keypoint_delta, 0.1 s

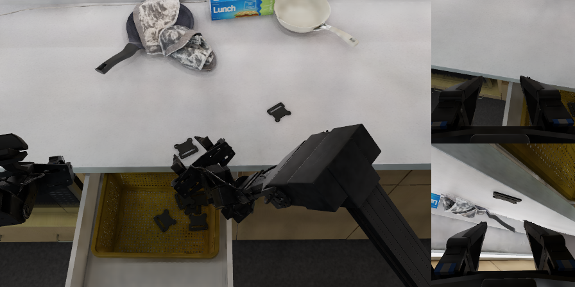R -82 793 444, -40 53 75, -75 28 -60, 60. L -378 732 379, -13 62 78, 98 0 17, 59. Camera 845, -2 87 50, 100 2 0

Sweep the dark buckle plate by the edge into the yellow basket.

R502493501473467509529531493 L500500500504500501495500499
